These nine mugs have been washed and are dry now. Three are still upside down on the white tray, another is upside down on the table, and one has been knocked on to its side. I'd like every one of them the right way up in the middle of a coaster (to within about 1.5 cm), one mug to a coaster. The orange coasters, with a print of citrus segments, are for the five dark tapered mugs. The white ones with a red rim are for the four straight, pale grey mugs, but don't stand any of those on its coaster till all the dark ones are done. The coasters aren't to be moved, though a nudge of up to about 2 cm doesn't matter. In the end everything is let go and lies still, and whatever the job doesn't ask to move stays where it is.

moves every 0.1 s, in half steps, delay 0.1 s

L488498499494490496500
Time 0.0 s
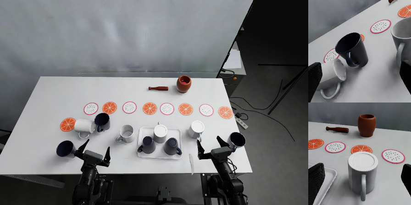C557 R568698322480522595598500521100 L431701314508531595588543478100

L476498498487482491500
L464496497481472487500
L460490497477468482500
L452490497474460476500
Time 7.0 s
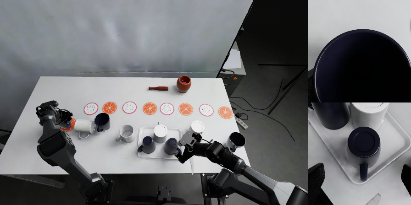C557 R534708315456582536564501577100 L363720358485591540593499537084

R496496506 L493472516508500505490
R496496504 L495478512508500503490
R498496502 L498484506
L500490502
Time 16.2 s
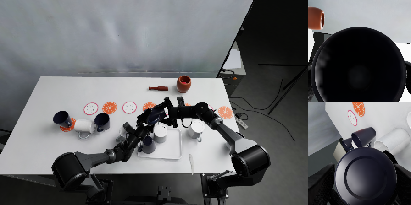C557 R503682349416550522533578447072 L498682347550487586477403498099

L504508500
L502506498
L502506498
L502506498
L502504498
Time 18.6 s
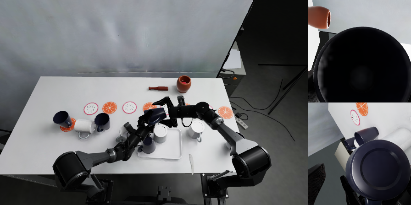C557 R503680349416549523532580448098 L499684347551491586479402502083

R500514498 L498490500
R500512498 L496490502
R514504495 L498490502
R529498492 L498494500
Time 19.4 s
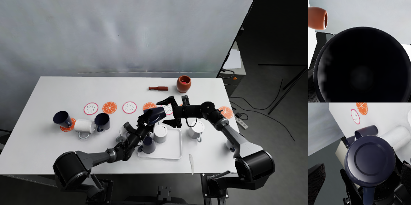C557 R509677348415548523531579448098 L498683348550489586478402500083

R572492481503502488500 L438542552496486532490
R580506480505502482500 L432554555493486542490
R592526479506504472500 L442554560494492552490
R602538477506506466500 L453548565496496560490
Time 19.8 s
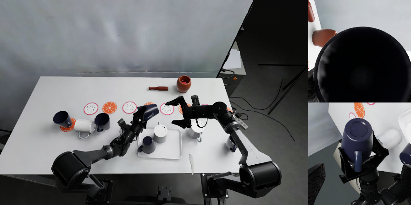C557 R521674345418552525535579449098 L487689356543498590494400501083

R608550478509508461500 L475534566497504564490
R610556478509508457500 L489522565499508564490
R612558476511506453500 L502518558499512564490
R614558476512506451500 L508518555501516564490
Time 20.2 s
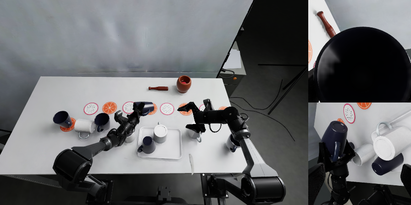C557 R538680341431566531547573451098 L482695366542514590528404502083

R616558474510504451500 L514518551499518564490
R616556474508504450500 L519518547499520562490
R616552470506504450500 L519516545499522562490
R617548468506504450500 L519514545500524560490
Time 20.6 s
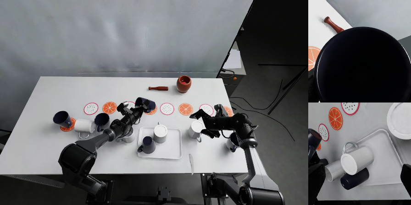C557 R556688337451579537563561453098 L486699374544530585559419498083

R619544467506504450500 L517514543500524560490
R619540465504504448500 L517514543500526560490
R621536465502504448500 L515514541500526560490
R623532465502506446500 L513514539498528560490
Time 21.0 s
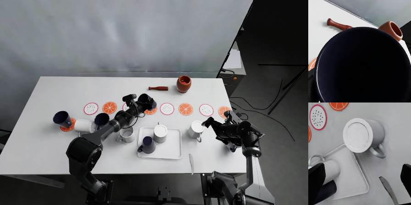C557 R574695331474588539576544452098 L489702381544544578581442487083

R621530467502506448500 L513514535498530560490
R619526467502504448500 L516514533496532558490
R611522468501504452500 L514516529496532554490
R602518471499502454500 L512518527496532552490
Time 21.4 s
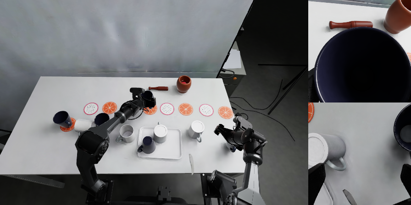C557 R590699326496591540582526449098 L491705387541557571591468474083

R592518477499502458500 L508520523495528546490
R586520480499502462500 L507520519495526542490
R567526493500502472500 L503532514496520532490
R550532504501500480500 L501542510498514524490
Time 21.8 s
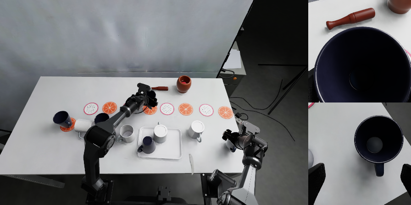C557 R605703322517590539584507447098 L493711392536570562590492457083

R529524508501498486500 L500530504499508516490
R520514505499498490500 L500510502499504508490
R514508503498498494500 L500492500
R510504501 L500484502
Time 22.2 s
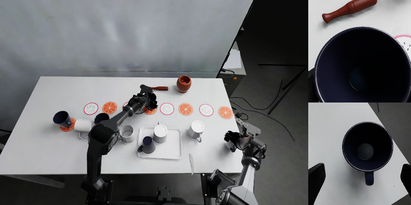C557 R609706322523589541585502447098 L493717393533573559588498453083

R508504503 L500484502
R508504503 L500484500
R506504502 L500486500
R504504500 L500488500
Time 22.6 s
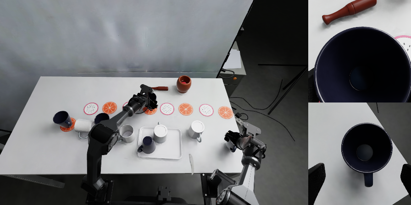C557 R610706322523588541585502447098 L493717393533573559588499452083

L500490498
L500492498
L500496498
hold
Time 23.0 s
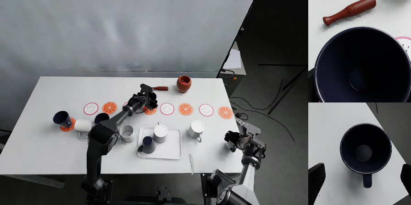C557 R610707322524588540585501447098 L493716393533573560588499452083

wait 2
R508522507 L500512500
R517546515 L500524500
R522562524 L500532500
R524566530 L500542500
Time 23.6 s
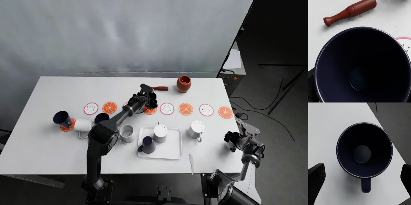C557 R612712323524589539586500448098 L493715393533573560588500452083

R522560532 L500546498
R520554530 L500546498
R516540525 L498540496
R513532519 L500536496
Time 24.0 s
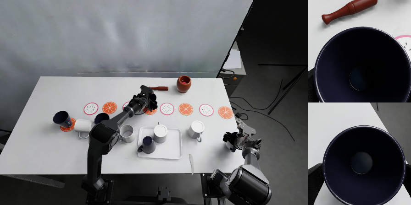C557 R615723328523589538586500449098 L493719394533572560588500452083

R507516513 L500530496
R504506506 L500526498
L500522496
L498520496
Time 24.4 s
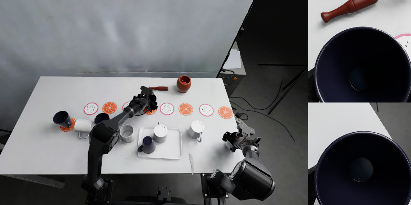C557 R616726330524589539586500449098 L493721394533572561588500452083

L498520496
L500520496
L500518498
L498514498
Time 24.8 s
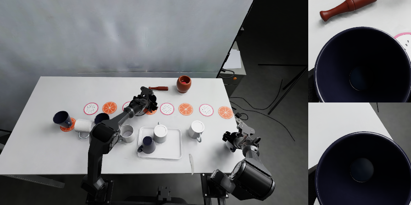C557 R616726330524589539586500448098 L493722393533573560588500452083

L498506498
hold
hold
hold
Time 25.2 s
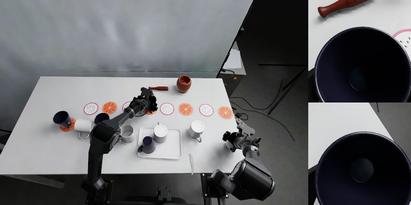C557 R616726330523589539585501448098 L493723393533573560588499452083

R500500500500500498460 L500498502500500500518
R500500500500500498460 L500498502500500500518
R498500500500502500460 L500498502500500500514
R498500500500500500460 L496504498
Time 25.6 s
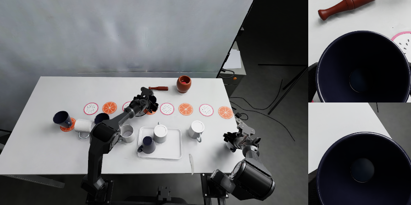C557 R616726330524589540585501447083 L494722394534572560588499452099

R498500500500500500460 L496508496
R498500500498498500460 L496508496
L496508496
R500484500 L489496483
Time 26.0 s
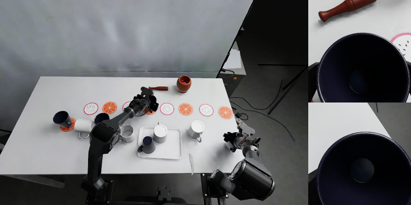C557 R616726330524589539585501447083 L494722394534572561588499452099

R500466500500500500490 L482484469496498504500
R500448500 L475466454
R504430506 L472456446
R513420537506500496490 L475456428494500504500
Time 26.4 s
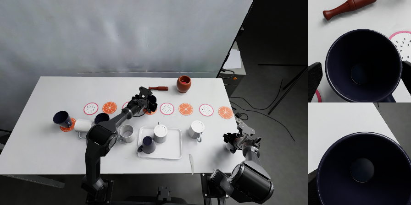C557 R614723328522591536585501447083 L491717390533572561588499453099

R519422564508498497490 L478458412490500505500
R521432594508496497490 L486466385485500507500
R522444612506494498490 L492470365481498509500
R521456628504494498490 L497478351479498509500
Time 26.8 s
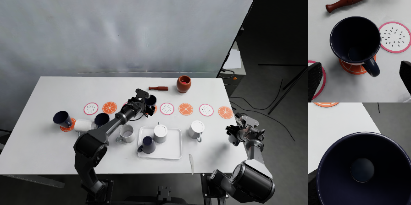C557 R616715335522590538586501448083 L488708378532574559588499453099

R522462638506494498490 L495484345479496511500
R520468644506494498490 L494492341481496513500
R517474646508494497490 L492496341481496513500
R514478637508496497490 L489502347481496513500
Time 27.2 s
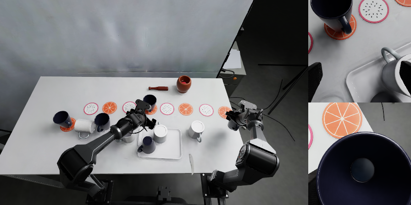C557 R619712358519591538588501452083 L489702350529581551588498453099

R511482631508496495490 L487504353483496513500
R510488617508498495490 L486512367485496511500
R508490605508498495490 L483516380487496511500
R506502579508498497490 L488532417489496509500
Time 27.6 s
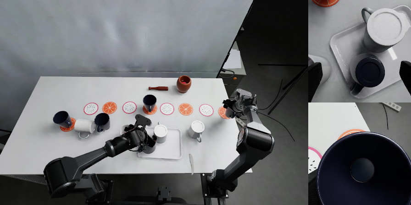C557 R621714378519590538589500454083 L489700326525586544589497454099

R506512559508498497490 L492546449493496508500
R505502536508500497490 L492538477497498508500
R506484529510500495490 L495524490
R506468525512500495490 L498514498
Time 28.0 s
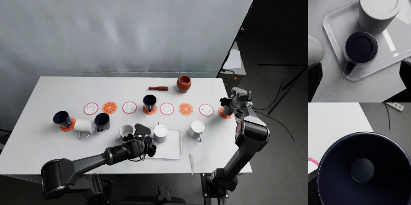C557 R621721384519591537589500455083 L488704317522588541590498456099

R506464525512500495490 L496512498
R506464523512500497490 L496512500
R506464523512500497490 L496512500
R505470518510498497490 L498512500
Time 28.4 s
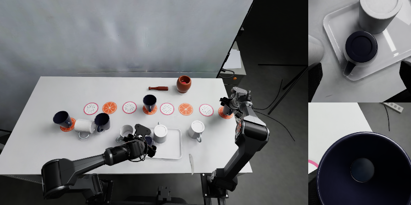C557 R621720385520590538589500455083 L488704317522588541590498456099

R503478512508500497490 L498510498
R502484506 L500506500
R500492502
R500496500
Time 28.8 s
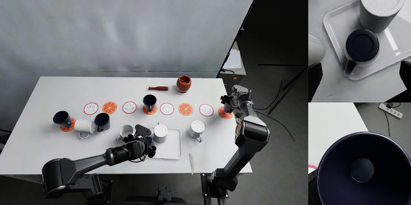C557 R621717387521589541589500455083 L488706317521589541590500456099

hold
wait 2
R500512500 L507520511
R500524500 L515544519498500498500
R500534500 L518562527
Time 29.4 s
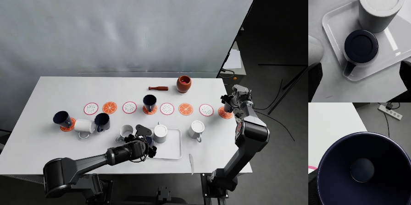C557 R622717388521588543589500455083 L489708317521589541589500455099

R498542496496498502490 L516570531
R496546494494498504490 L514564533
R496544494494498504490 L514558531
R498538494 L510544525
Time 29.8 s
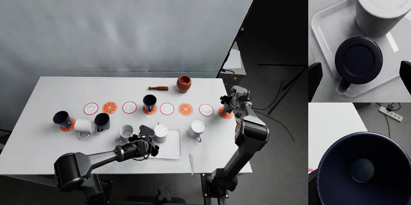C557 R622720388522588543589500455083 L492719322521589540589499455099

R498534494 L507534519
R497528492 L501518512
R497524492 L497508508
R497522492 L496502504
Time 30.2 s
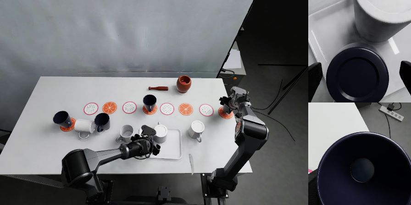C557 R622722388521588543590500456083 L493724325522589540589499454099

R497520492 L496502502
R497520492 L496502502
R497522492 L496502502
R496518494 L496502502
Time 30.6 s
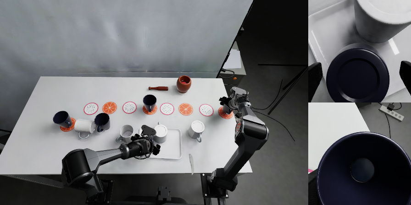C557 R621723388521588543590500456083 L493724325522589540589499455099

R498512496
R500504498
hold
hold
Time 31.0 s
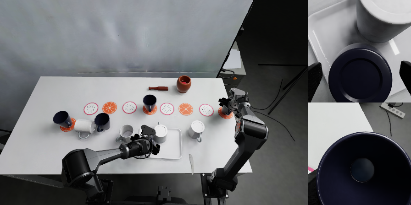C557 R621725388520589542590500456083 L493724325522589540589499455099

R502500498500502500517 L500500500500500500460
R502500500500502500517 L500500500500500500460
R502500500500502500514 L500500500500500500460
L500500500500500500460
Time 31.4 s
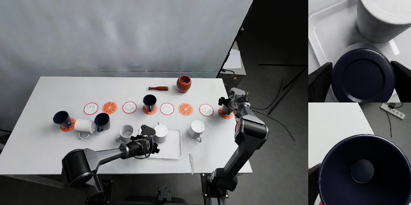C557 R621724388520588542590501456098 L493724325521589541589499455072

R500502496 L500500500500500500460
R500502496 L500500500500500500460
R500502496
R495486486 L500480500
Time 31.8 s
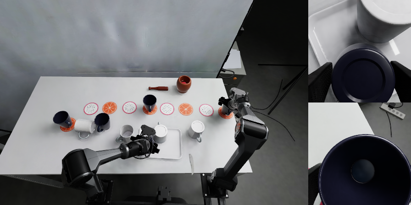C557 R621724388520588543589501455099 L493724325521589541589499455072

R492470477 L500460500
R486452467 L500438502
R481444459 L506416504
R461444451493500508500 L504398502507500488490
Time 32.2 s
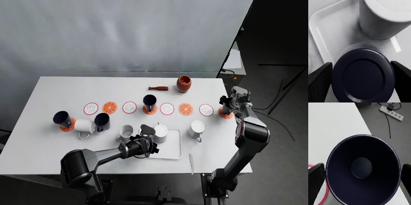C557 R621717386521587544589501455099 L492721324519590539590500456072

R444446446491502513500 L498390498509502481490
R410456439490506525500 L490392495512500469490
R384464435489510535500 L490398493515500459490
R365472432489512543500 L500412502520498449490
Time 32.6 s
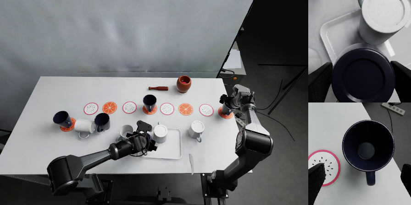C557 R615707379518589542588504453099 L490709324525587542590496456072

R355474431486514549500 L509424509522500445490
R351476431486514551500 L523432516524500440490
R349478431486514553500 L529434520527500438490
R349478431484514553500 L532434522527500436490
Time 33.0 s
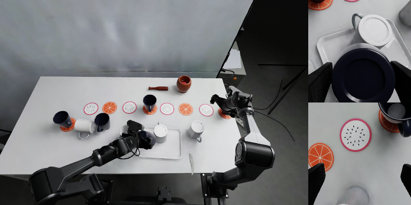C557 R590698368497593538580525445099 L489700325547572551586475456072

R349476431484512553500 L532432524527500436490
R351472431482512555500 L530430524527500436490
R351470431482512555500 L528428524527500438490
R353466429480512557500 L524426522528500440490
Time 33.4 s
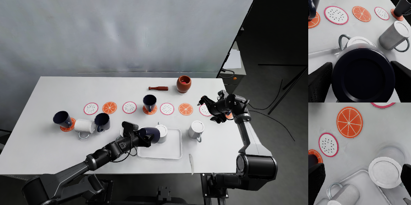C557 R566692358473590534565543437099 L492696328564551558577456454072

R355462427478510557500 L522422522528500440490
R359456426474510556500 L517420519526500440490
R361450424474508556500 L515420517526502442490
R369446424472506554500 L511428513526502446490
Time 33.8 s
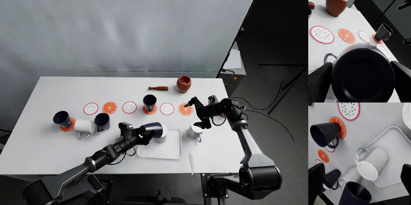C557 R543684348449581529546554429099 L494691331573526563564441451072

R375444425470504554500 L509430511524502450490
R389450434470502548500 L503432510523502456490
R400456441473502544500 L499432510521500457490
R413478460478502532500 L497436508519500461490
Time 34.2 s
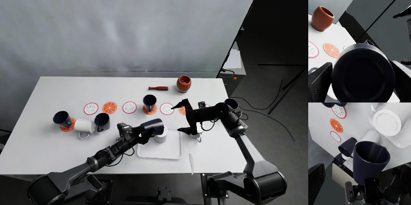C557 R526675338431569522530554421099 L494688332576507564552434446072

R422496476484502523500 L498438506519500463490
R451506488489502513500 L498446506516500473490
R474512496492502505500 L498452506513500481490
R488514499492500501500 L498456506511498485490
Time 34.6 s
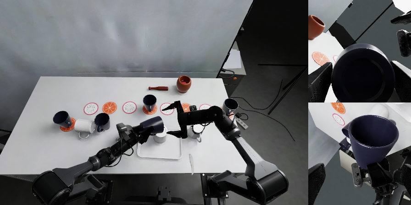C557 R513670333422559517521552417099 L494684333577493564542429443072

R492516499494500502500 L500460504511500487490
R494514500 L502462502511500489490
R494514498 L502462502511500489490
R494510498 L502466502509500491490
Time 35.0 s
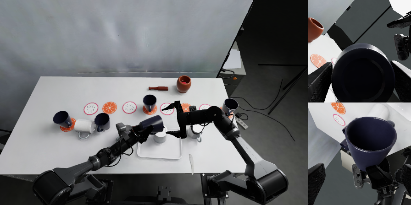C557 R513671333421559517520551416099 L494683333576491564540429442072

R496508498 L500474504506498494490
L500480504504498496490
L500484504
L500490500
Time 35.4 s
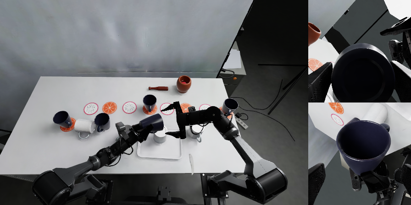C557 R512672333421559516520550416099 L494681333576488564539429441072

L500494498
hold
hold
hold
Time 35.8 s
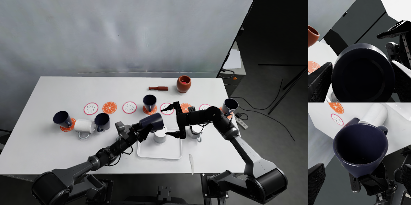C557 R512672333421559516520550416099 L494679333575486564538430440072

L502504500
hold
hold
hold
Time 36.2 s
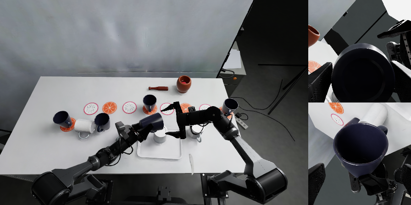C557 R512672333421559516520550416099 L494679333575486564538430440072

R484510505
R467522510
R453532515
R449536516500500498500
R453534515
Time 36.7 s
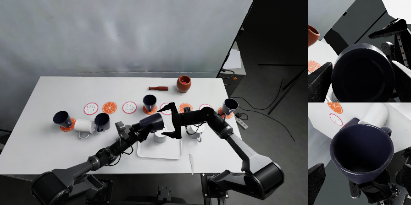C557 R507676334421560515521550416099 L494679333576486564538430440072

R457530513
R465520511
R473514508
R485506507
